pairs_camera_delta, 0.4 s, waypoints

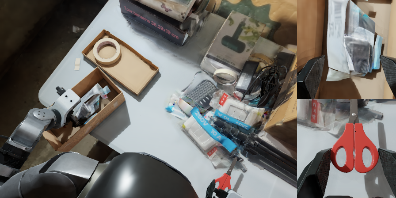R 226 272 630, 38 -43 82, 85 51 -13, 57. L -234 40 693, 30 -10 95, 74 65 -16, 71. Camera 734, 0 -28 -96

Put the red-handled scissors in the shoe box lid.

R: position x=+0 y=+0 z=+0 rotation rx=+0.0 ry=+0.0 rz=+0.0 grip=-41 | L: position x=+0 y=-26 z=-88 rotation rx=-0.3 ry=+0.5 rz=-0.2 grip=+1
